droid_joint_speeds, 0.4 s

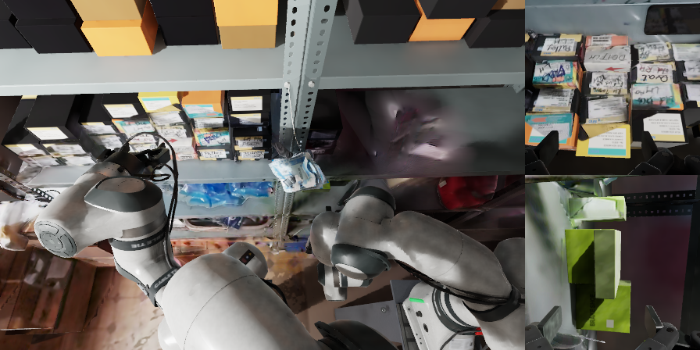R joints 63 77 4 -120 -114 86 102, 370 -53 111, 99 -1 -11, 11 0 99, 89. L joints 48 -56 -3 -169 -66 136 -93, 353 512 642, 83 -2 -56, 1 100 -2, 89. Camera -40 216 1252, 45 0 -89, 0 -100 0

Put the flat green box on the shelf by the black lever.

[0.04, 0.28, -0.20, 0.32, -0.16, -0.07, 0.02, 0.18, 0.00, 0.00, 0.00, 0.00, 0.00, 0.00, 0.00, 0.00]
